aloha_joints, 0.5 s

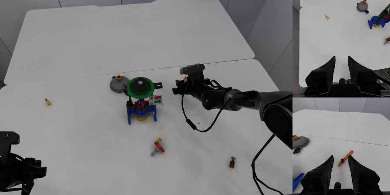R joints 15 125 -71 11 -18 -10, 541 -160 75, 83 19 -52, 23 -97 0, 40. L joints 10 52 -33 -13 45 25, 219 318 174, 49 -5 -87, -11 -99 0, 34. Camera 14 44 688, 60 -6 -80, -10 -99 0
[0.179, 0.906, -0.571, -0.222, 0.790, 0.430, 0.34, 0.268, 2.190, -1.239, 0.200, -0.313, -0.182, 0.40]

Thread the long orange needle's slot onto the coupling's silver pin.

[0.179, 0.906, -0.571, -0.222, 0.790, 0.430, 0.34, 0.253, 2.234, -1.259, 0.176, -0.279, -0.152, 0.42]
